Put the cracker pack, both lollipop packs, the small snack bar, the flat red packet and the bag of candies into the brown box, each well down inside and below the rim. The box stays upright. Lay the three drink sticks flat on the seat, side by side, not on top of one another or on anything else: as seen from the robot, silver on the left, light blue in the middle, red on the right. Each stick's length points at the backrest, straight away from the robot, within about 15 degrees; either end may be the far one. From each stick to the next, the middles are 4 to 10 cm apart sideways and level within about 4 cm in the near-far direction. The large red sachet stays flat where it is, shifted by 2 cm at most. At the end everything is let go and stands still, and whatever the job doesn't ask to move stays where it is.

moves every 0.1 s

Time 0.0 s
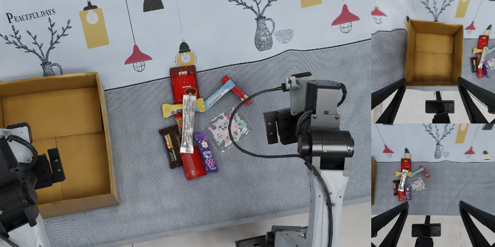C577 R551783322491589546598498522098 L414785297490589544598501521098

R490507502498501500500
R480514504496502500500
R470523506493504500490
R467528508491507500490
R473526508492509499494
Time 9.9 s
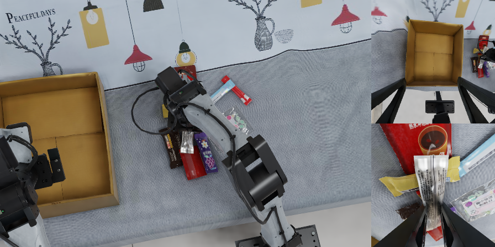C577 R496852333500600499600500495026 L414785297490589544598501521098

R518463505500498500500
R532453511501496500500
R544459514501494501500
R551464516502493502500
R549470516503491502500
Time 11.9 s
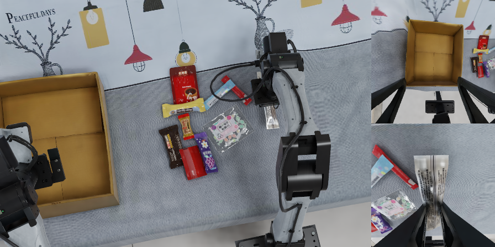C577 R548845347499600498599501517026 L414785297490589544598501521098

R512511507503494500500
R510513505502496500500
R508512505502497500500
R507511504
R507510504
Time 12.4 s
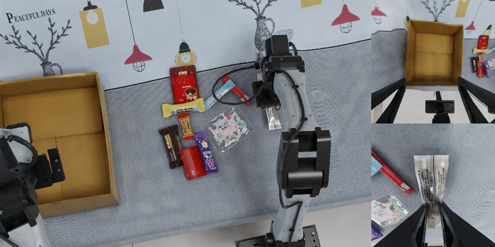C577 R549850348499600498598501521026 L414785297490589544598501521098

R507507504
R507507503
R507508503
R507509502
R506507503
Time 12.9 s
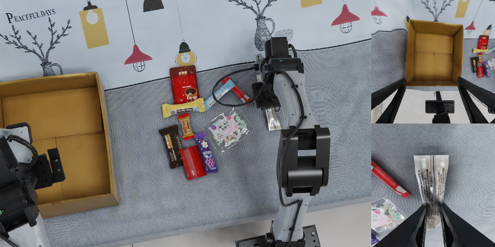C577 R550853348499600498598501521026 L414785297490589544598501521098

R506504503
R506501503
R506500502
R506500502
R506500501
R506500501
R506500501
R506500501
R506500501
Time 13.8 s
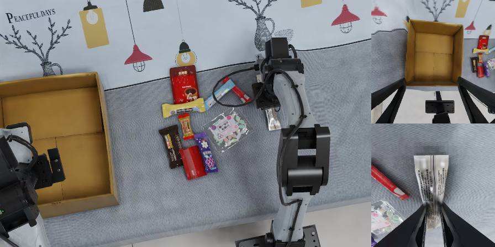C577 R550854348499600499598501521026 L414785297490589544598501521098

R505500501
R503499502
R501499501
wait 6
R501498501
hold
hold
hold
hold
hold
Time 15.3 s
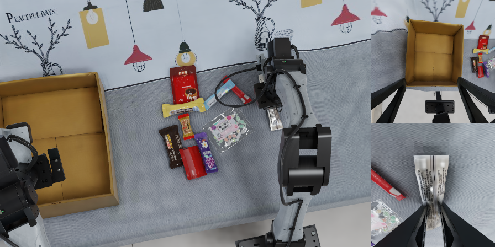C577 R551855348499600499598501521026 L414785297490589544598501521098

hold
R500498501500500500520
R500497501500500500520
R500494501500500500511
R500491501
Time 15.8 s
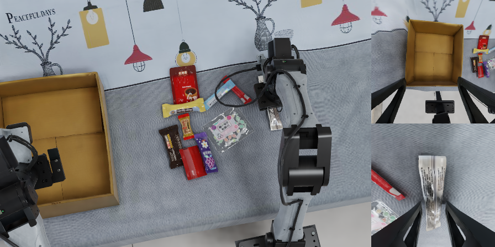C577 R551855348499600499598501521046 L414785297490589544598501521098

R497476501500501500500
R494461502
R488458503501509500500
R482462501501517500500
R476471497500523500500
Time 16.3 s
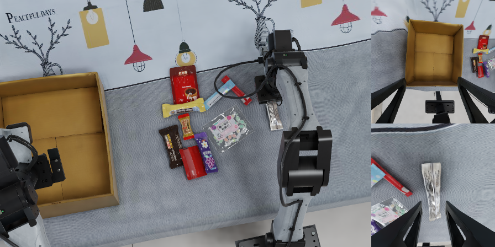C577 R550847350499600499599501513046 L414785297490589544598501521098

R471475498500526500500
R469479501500528500500
R470482502501529500500
R470487501500530500500
R470492500499530500500
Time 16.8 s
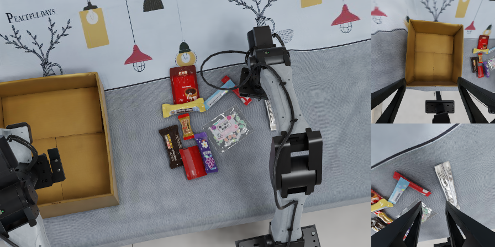C577 R539842351499600501599501483046 L414785297490589544598501521098

R470495501498531500500
R470498501498531500500
R470501500497531500500
R471502499497530499500
R471500500497530499500
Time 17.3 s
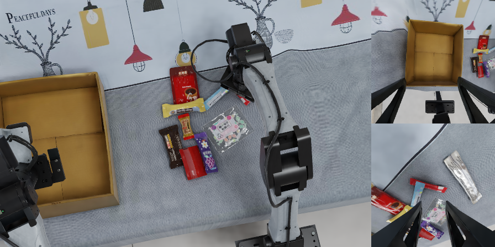C577 R529841353499600502587502452046 L414785297490589544598501521098

R473500500497528499500
R479501499497523499500
R483501497497520499500
R485501496497517499500
R485501497497514499500
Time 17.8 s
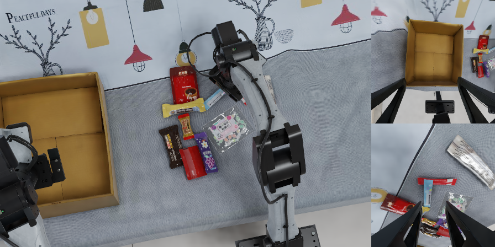C577 R523841354499600503573503432046 L414785297490589544598501521098

R485501497497512499500
R488502497497509499500
R489502496497506499500
R488502496497504499500
R486501497497503499500
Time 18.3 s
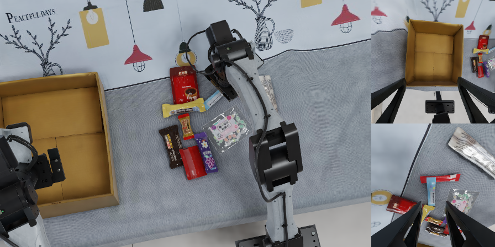C577 R520841355499600503567503426046 L414785297490589544598501521098

R487501496497502499500
R491502495497501499500
R494502494497501499500
R495502495497501499500
R495502494497501499500
R494502494497501499500
R495502495497501499500
R495502495497501499500
R495502495497501499500
R495502494497501499500
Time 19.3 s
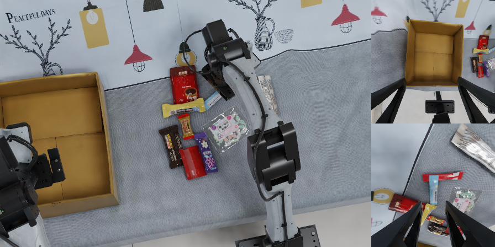C577 R518841355499600503567503426046 L414785297490589544598501521098

R495502495497501499500
R495502495497501499500
R495502496
R495501497
R495501497
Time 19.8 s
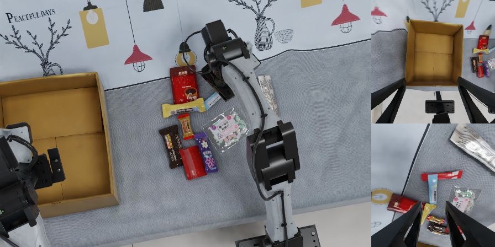C577 R518841355499600502566502425046 L414785297490589544598501521098

R495501497
R496501496
R495501496
R495501496
R496501496
R496501496
R496501496
R496501496
R496501496
R496501497
R498501499
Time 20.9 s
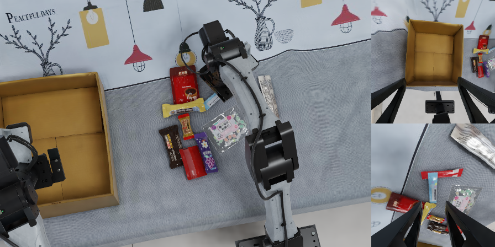C577 R517841354499600500566501425046 L414785297490589544598501521098

hold
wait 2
R499510500
R498521499
R498530499
R498535498
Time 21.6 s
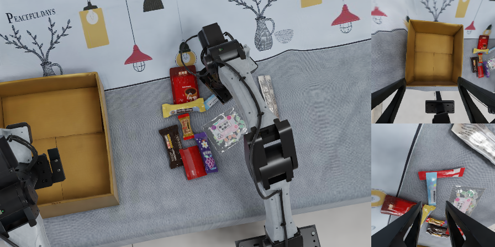C577 R517846353500600499566499425046 L414785297490589544598501521098

R497531501
R497525503
R497520505
R497518503
R498518502
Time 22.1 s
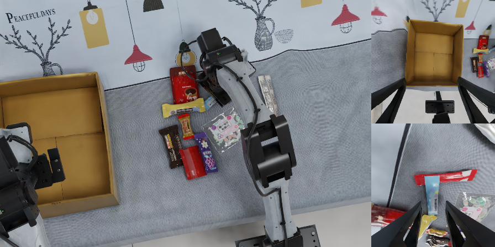C577 R517852353500600499566500425046 L414785297490589544598501521098

R499518500
R499517500
R499517500
R499515500
R499514500
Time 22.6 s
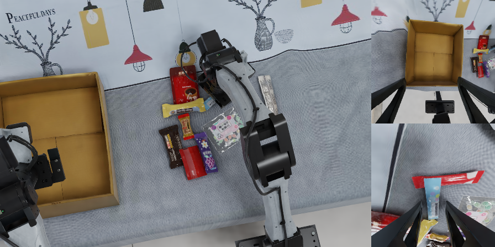C577 R517855353500600499566500425046 L414785297490589544598501521098

R499514499
R499514499
R499514499
R499514499
R499514499
R499514499
R499514499
R499514499500500500495
R499514499500500500495
R500514499500500500495
R501514498500500500495
R501513498500500499495
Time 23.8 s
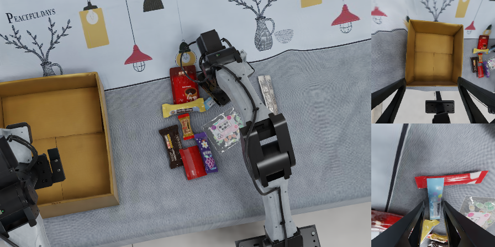C577 R516855354499600501566501425037 L414785297490589544598501521098

R501513497499500499495
R502513496499500499495
R502513495499500499495
R503513495499500499495
R503513494498500499495
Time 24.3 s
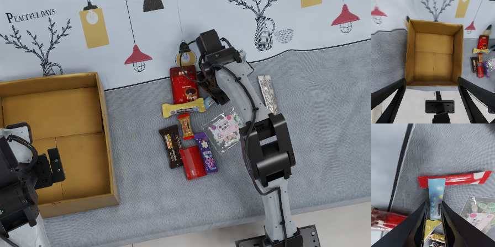C577 R515855355498600502566503425028 L414785297490589544598501521098

R504513494498500498495
R504513493498500498495
R505513493497500498495
R504513492497500498495
R505513492497500498495
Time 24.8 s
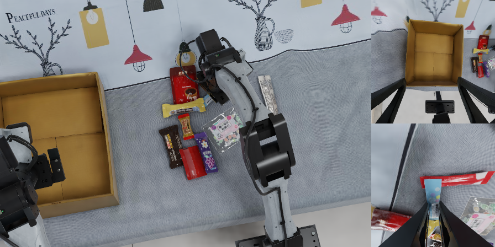C577 R515855356497600503566504425020 L414785297490589544598501521098

R505513492497500498495
R505513491497500498495
R505513491497500498495
R505513491497500498508
R505513491497500498500
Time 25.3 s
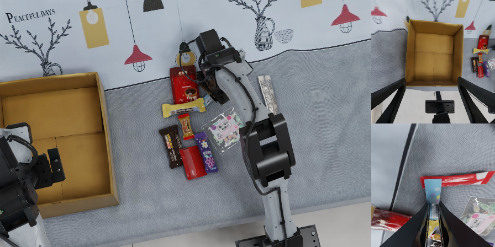C577 R515855356497600503566504425019 L414785297490589544598501521098

R505513491497500498500
R505513491497500498500
R505513491497500498500
R505513491497500498500
R505513491497500498500
R505513491497500498500
R505500491497500498500
R505486491496500498500
R510472491496492498500
R513457493498485498500
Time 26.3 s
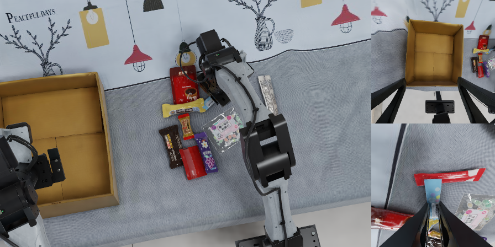C577 R516853353499600499568500427019 L414785297490589544598501521098

R525456499501478499500
R536459499502475500500
R535465500503480500500
R539469501504479501500
R540475499504476501500
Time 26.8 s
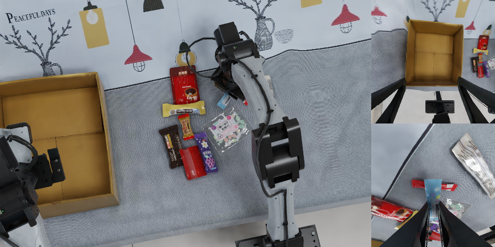C577 R526846353499600497583499444020 L414785297490589544598501521098

R533481497503479500500
R538482498503478500500
R541482499504475500500
R534482499505479500500
R538481501506478501500
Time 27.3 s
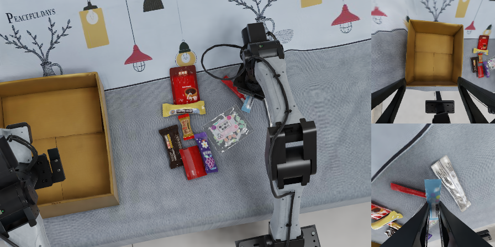C577 R539846352499600494593499464020 L414785297490589544598501521098

R541481502506475501500
R533481503507479500500
R538482504507478500500
R539482503507475500500
R532482504507478500500
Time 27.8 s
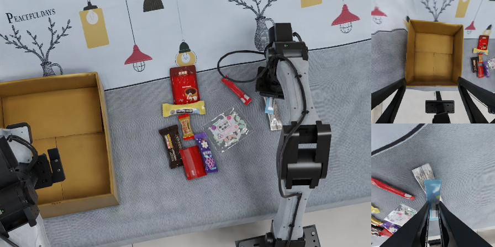C577 R552846351498600493599501487020 L414785297490589544598501521098

R538487504507478500500
R538490504507476500500
R532491504507479499500
R527498505508480499500
R520504505508482499500
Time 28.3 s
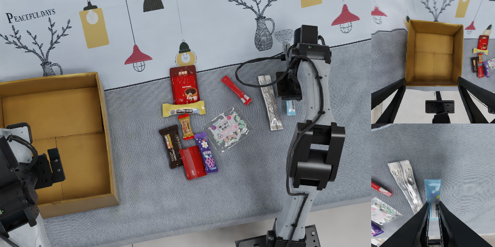C577 R563848350497600493600503508020 L414785297490589544598501521098

R517507506507483499500
R515501509508488498500
R513501510508492498500
R511503508506495498500
R510504506506497498500
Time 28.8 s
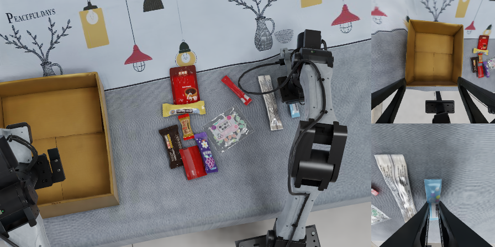C577 R565852350497600495598504519020 L414785297490589544598501521098

R510505507505498498500
R510504505505498498500
R509504506505499498500
R509506505504499498500
R509506505504499498500
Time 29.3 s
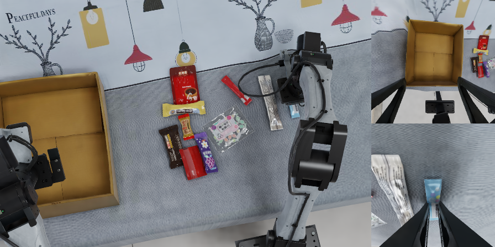C577 R565854351498600496598503520020 L414785297490589544598501521098

R509505505503499498500
R509504504503499498500
R509503503503499498500
R509502503503499498500
R509502503502499498500
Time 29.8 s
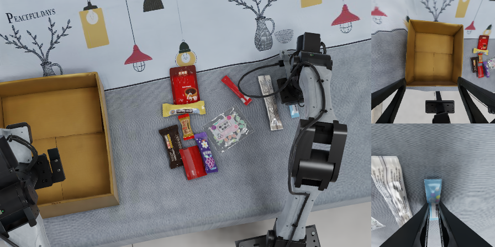C577 R565855351498600497598503520020 L414785297490589544598501521098

R509501503502499498500
R509501504502499498500
R508501504502499498500
R508501503503499499500
R508500504503499499500
R508500504503499498500
R509500503503499498520
R509499504503499498520
R509496504503499498511
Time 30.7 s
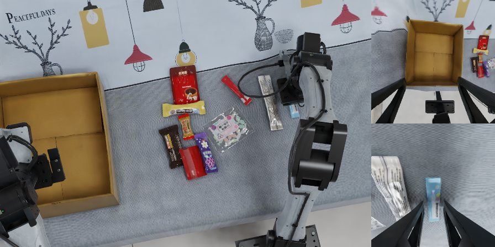C577 R565855351497600497598503520039 L414785297490589544598501521098

R509494503502499498500
R506478504502498498500
R504462504502498498500
R491455506503491498500
R479456506503484498500
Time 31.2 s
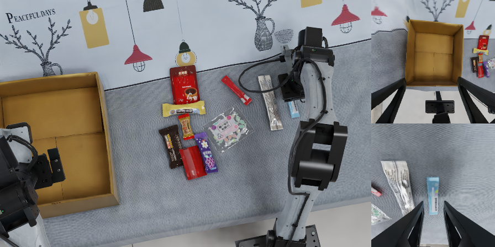C577 R564850352497600497597503522039 L414785297490589544598501521098

R477464502503483498500
R469470504503481499500
R467475505504480499500
R471477508505482499500
R468481508505481499500
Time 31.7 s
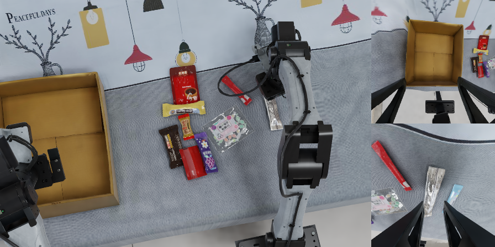C577 R550845353498600495590504543039 L414785297490589544598501521098

R466483509505480499500
R471486509504482499500
R472488508504483499500
R477493507502485499500
R481496505501487498500
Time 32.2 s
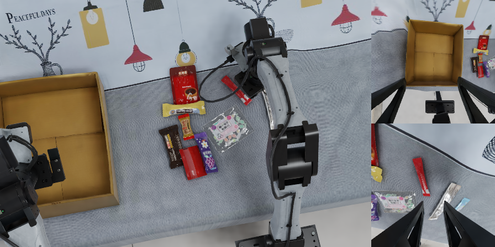C577 R537843355498600498580503560039 L414785297490589544598501521098

R488496505501490498500
R490495505502491499500
R492493505502492499500
R492494506502492499500
R491494506502492499500
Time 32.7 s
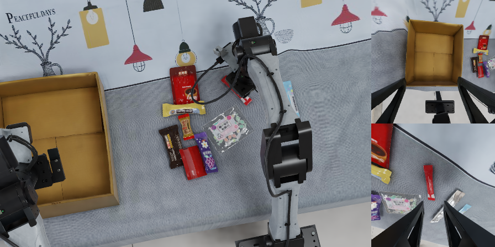C577 R532843356498600497574503567039 L414785297490589544598501521098

R494495505502494499500
R495495504502495499500
R494495505502497499500
R493494505502497499500
R494494505502497499500
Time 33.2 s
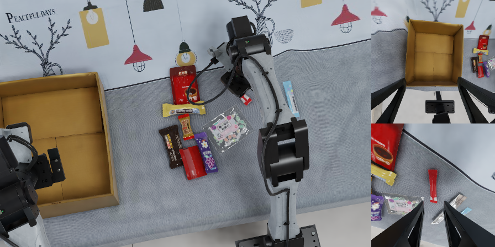C577 R529843356499600497572503569039 L414785297490589544598501521098

R497494504502498499500
R500495504
R501495505
R501495505
R501495505
R501495504
R501495504
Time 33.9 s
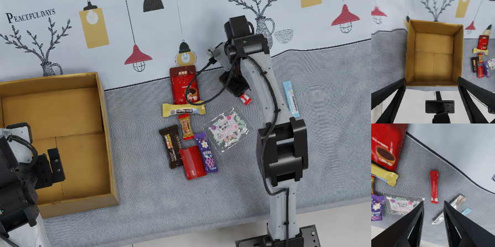C577 R529843356499600497572503570039 L414785297490589544598501521098

R501495504
R501495504
R501495504
R501496503
R501497503
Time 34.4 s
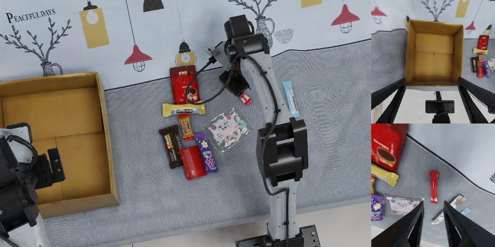C577 R528842357499600498572503570039 L414785297490589544598501521098

R501497502
R501497502
R501497502
R501497502
R501497502
R501498502
R500498501
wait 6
R500511501
R500520501
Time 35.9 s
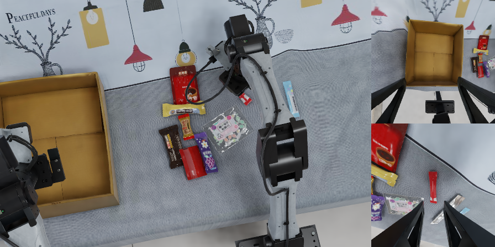C577 R529842357499600498571502570039 L414785297490589544598501521098

R500525501
R500529500
R500528501
R500528502
R500526501
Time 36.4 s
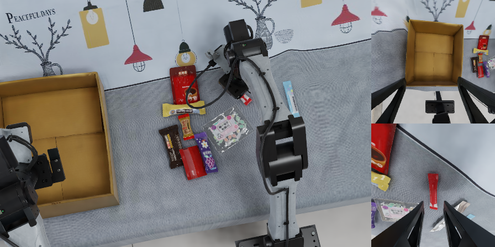C577 R529848357499600498571502570039 L414785297490589544598501521098

R500522501
R500520500
R500520500
R500521499
R500522498
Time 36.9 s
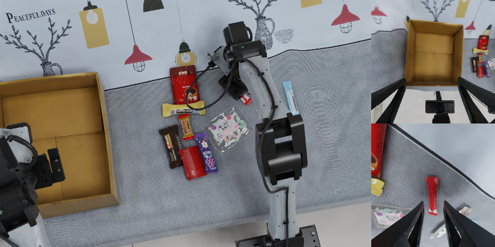C577 R529852357499600499571501570039 L414785297490589544598501521098

R500520498
R501517498
R501515498
R501514498
R501513497
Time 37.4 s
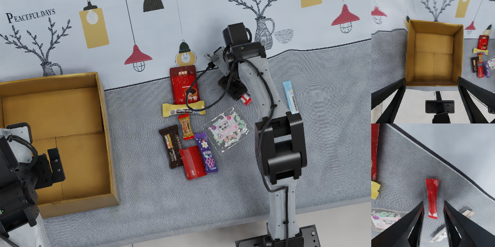C577 R528853358499600500571501570039 L414785297490589544598501521098

R501513497
R501513497
R501513497
R501513497
R501513497
R501513497
R501511497
R501506499
R501506498
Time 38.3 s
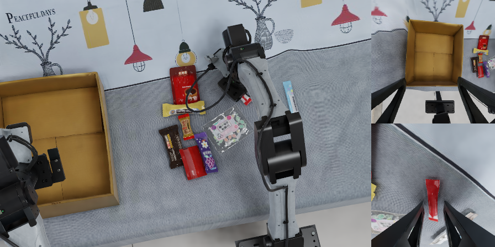C577 R529855357499600499571501570039 L414785297490589544598501521098

R501506498499500500495
R501506498499500500495
R501506498499500500495
R500506497499500501495
R500505497499500501495
